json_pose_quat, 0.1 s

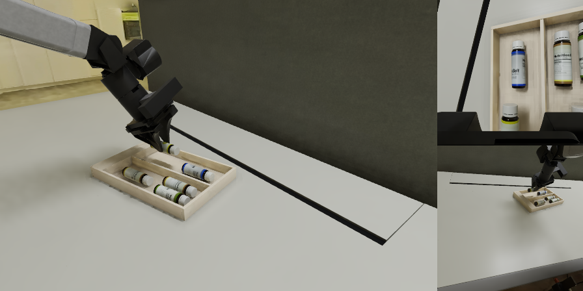R 600 77 60, 45 -29 -84, -89 -24 -39, 22. Camera 308 -485 349, 57 70 -43, 77 -64 -1
{"arm": {"position": [0.600, 0.077, 0.060], "rotation": [0.036, -0.738, 0.614, -0.278], "gripper": 0.022}}

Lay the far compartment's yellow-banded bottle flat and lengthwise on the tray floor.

{"arm": {"position": [0.599, 0.074, 0.029], "rotation": [0.024, -0.742, 0.613, -0.271], "gripper": 0.035}}
